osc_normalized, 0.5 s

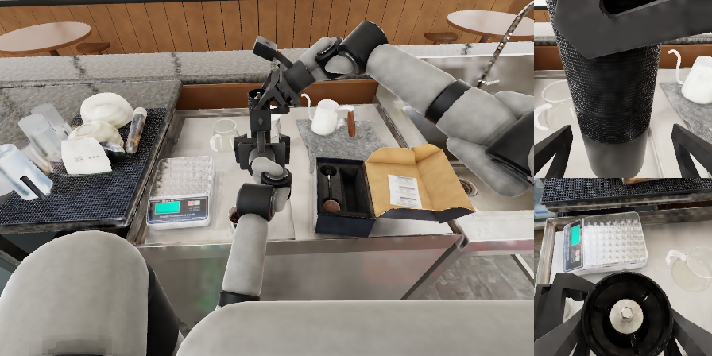R 599 82 235, 3 78 -62, 100 -4 -1, 49. L 590 76 151, 99 0 -15, 0 -100 1, 79. Base. Camera 61 59 550, 70 1 -72, 0 -100 -2

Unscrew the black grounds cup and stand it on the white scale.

[0.003, -0.011, -0.001, -0.003, 0.000, -0.003, 0.33, 0.067, 0.019, 0.022, 0.005, -0.017, 0.003, 0.33, 0.000, 0.000, 0.000]
